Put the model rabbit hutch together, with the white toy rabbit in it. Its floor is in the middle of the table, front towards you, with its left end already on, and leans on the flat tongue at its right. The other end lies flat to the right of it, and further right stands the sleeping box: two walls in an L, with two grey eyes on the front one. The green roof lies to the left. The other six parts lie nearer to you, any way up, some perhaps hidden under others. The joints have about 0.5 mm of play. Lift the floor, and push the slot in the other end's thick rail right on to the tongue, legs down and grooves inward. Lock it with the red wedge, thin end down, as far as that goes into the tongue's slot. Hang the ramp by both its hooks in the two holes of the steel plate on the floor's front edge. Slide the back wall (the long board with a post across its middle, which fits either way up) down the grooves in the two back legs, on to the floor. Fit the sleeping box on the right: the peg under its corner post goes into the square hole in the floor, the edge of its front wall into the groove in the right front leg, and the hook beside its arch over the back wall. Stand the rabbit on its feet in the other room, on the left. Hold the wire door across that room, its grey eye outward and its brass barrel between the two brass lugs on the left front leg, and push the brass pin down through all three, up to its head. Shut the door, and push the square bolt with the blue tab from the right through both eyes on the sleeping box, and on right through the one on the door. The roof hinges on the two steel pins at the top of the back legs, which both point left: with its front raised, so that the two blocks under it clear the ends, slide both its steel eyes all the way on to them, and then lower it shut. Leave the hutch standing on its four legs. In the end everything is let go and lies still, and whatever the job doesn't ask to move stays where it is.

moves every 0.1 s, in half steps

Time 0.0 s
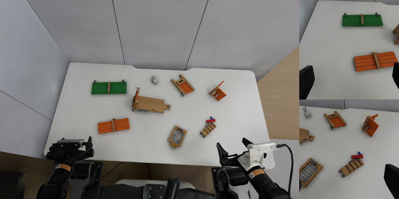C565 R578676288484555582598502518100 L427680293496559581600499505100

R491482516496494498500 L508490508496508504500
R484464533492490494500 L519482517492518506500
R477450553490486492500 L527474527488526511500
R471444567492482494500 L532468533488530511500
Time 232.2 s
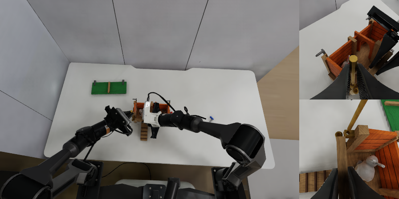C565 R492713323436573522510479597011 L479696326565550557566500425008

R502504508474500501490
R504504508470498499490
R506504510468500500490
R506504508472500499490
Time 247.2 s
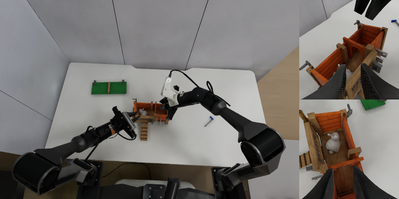C565 R513696337439577517528501596023 L487699326572543555558506419018

R563480513496522496500 L550486538504500498500
R573476515496526496500 L560482547506498498500
R557480511496520498500 L544488536
R556482507496520498500 L548492534502498500500
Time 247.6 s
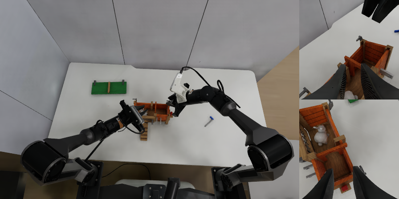C565 R522693339442578524540502592023 L495696333573539556558508419018

R562480507496522496500 L556496535500498498500
R572478507496526496500 L568494541502498498500
R556484503496520496500 L549498530
R554484501496520498500 L553502525502496500500
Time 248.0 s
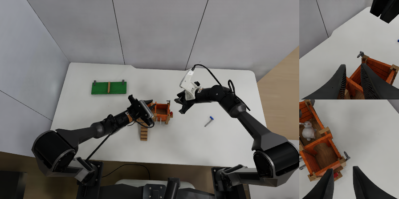C565 R532689342447579530552503586023 L505694339573536558559508420018

R560484499496524498500 L563506527
R572480501496528496500 L576506532500496500500
R554486499496522496500 L555508523
R554486497496522496500 L557514517498496500500
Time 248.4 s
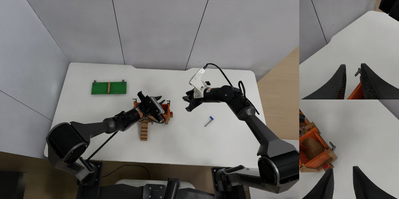C565 R541686343452580536563503578023 L516694344573535559561508421018

R558486493498524498500 L565518515498496500500
R570482493498528498500 L579520518498496500500
R552488494498520498500 L557518511
R552488492498520498500 L558522505498496502500
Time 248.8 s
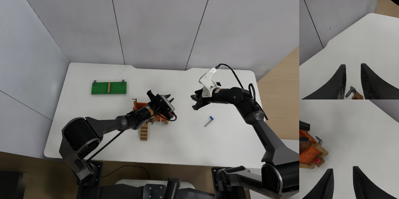C565 R550683343457580542573503568023 L527696346572534561562508422018

R556488489496524496500 L568528501496496502500
R565486487496528496500 L580532498
R550490490498522498500 L558528497
R549490488498522498500 L556530491494498502500
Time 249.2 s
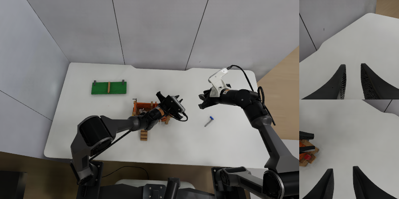C565 R559680342464581546581503558023 L538700347571535562563508423018

R553488485498524498500 L563536487494498502500
R563486483498528498500 L577540480492498502500
R547492486498522498500 L555534481494500502500
R545492482498522498500 L553536477494500502500
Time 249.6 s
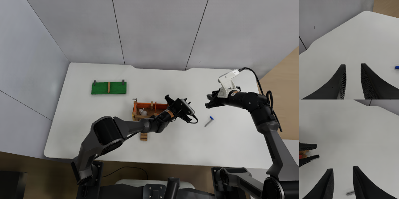C565 R567678340471581551588502547023 L548705345570536562564506424018

R551490480498524498500 L559540473494500502500
R559488477498528498500 L570544467492500502500
R545492482498522498500 L551536472494500504500
R543494480498522498500 L546540466492502504500
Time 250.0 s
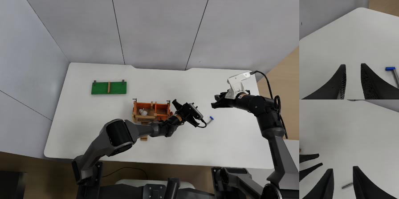C565 R575676338478581554594502535023 L558710341569538561565505424018

R547492476498524498500 L550544462492502504500
R557490473500528498500 L562550455492502504500
R543492478500522498500 L546540462494502504500
R541494476500522498500 L542542458492504504500
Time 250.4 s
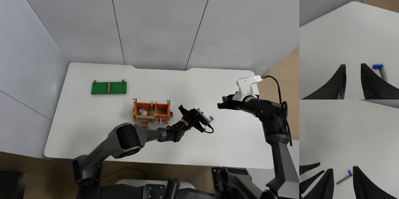C565 R582674335486581557597501522023 L566717336569541560564503423018

R545494474500526498500 L544544454492504504500
R553492469500530498500 L553550445490504504500
R539494476498522498500 L540542454492504504500
R541492472500524498500 L536550460492504504500
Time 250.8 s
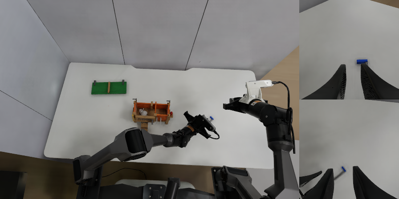C565 R589672331494581559600501508023 L573723329569544557563501423018

R545492468500528498500 L538560466494502502500
R550490464500530498500 L541566468494504502500
R558488455502536498500 L527550473496504502500
R562488449502540498500 L513526483
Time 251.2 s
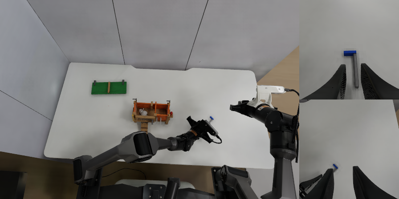C565 R597670326505580560600500491023 L577732325569546556563500422018

R544492462502530498500 L508508492
R540494462500530498500 L506500494
R538494462502528498500 L504500494
R540494460502530498500 L502504492
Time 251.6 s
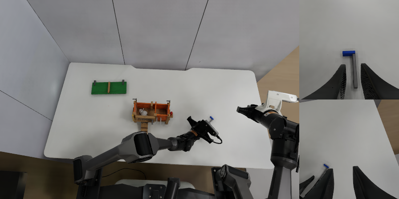C565 R604668320516578560597500475023 L578732325569546556563500422018

R529496471500522498500 L502504492
R523498473500518498500 L502502494
R521498475500516498500 L502504496
R519498475500516498500 L500504496
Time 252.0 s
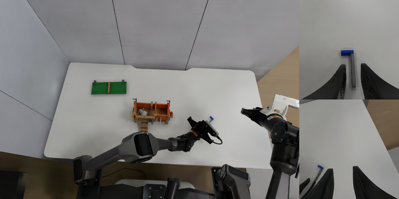C565 R607667317521578559594500466023 L578732325569546555562500422018

R517498477500514498500 L500502498
R517500479500514498500
R517500479500512498500
R517500479500512498500
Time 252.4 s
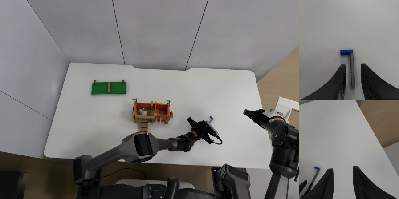C565 R609667314525577558592500460023 L578732325570546555562500422018

R513500481500512498500
R509500488500508500500
R506502492
R504502494
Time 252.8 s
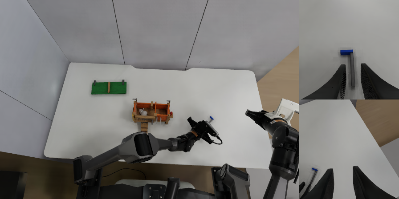C565 R611666313528577557589500455023 L578732325570546555562499422018

R502502496
R502502496
R500502496
hold
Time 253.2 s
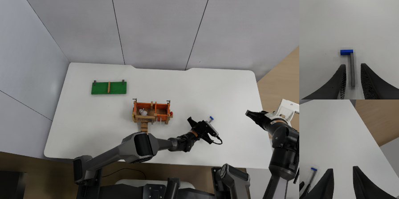C565 R611667312529577557589500455023 L578732325570546555562499422018

hold
hold
hold
L500500500500500500514
L500498500500500500514
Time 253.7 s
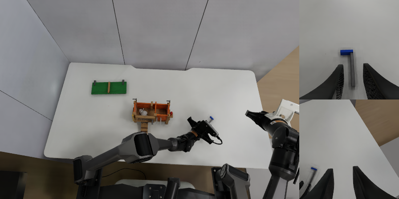C565 R611667312529577557589500455023 L578732325570546555562500422027

L502510506498498502507
L504520510
L505524514498496504500
L503516514
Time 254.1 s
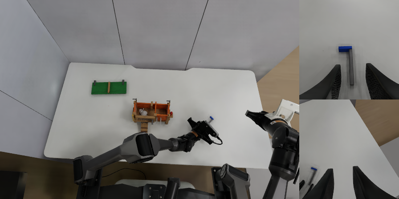C565 R611667312529577557589500455023 L579736325569548555562500422031

L503512514
L505508514
L505510512
L505512512
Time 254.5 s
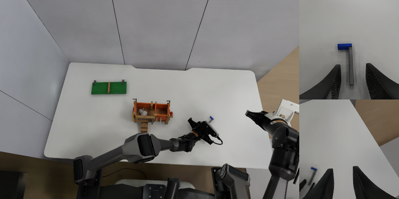C565 R611667312529577557589500455023 L580738325568548555563500422031

L505512514
L505508514
L503502512
L501498512
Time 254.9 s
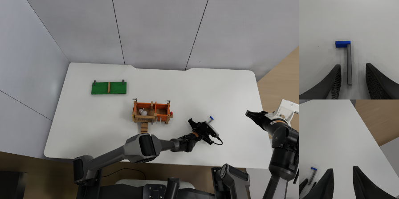C565 R611667312529577557589500455023 L581740325568548555563500422031

L499496512
L499496512
L499496512
L497496512
L496498508
